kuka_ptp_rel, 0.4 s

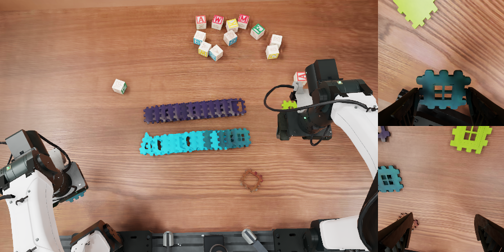R joints 3 92 58 -56 -8 2, 267 -218 87, 0 13 -99, 1 -99 -13, 75. L joints 31 67 38 -60 -3 3, 137 345 90, 0 6 -100, 48 -88 -5, 52. Camera 34 33 887, 31 2 -95, -2 -100 -3

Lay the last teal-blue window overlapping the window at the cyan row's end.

R: PTP_REL {A1 -9.66, A2 -0.15, A3 -0.15, A4 -0.80, A5 3.31, A6 -8.93}
R: GRIP(80.0)
L: PTP_REL {A1 -22.19, A2 1.09, A3 0.52, A4 -1.28, A5 -1.59, A6 -18.24}
L: GRIP(47.6)
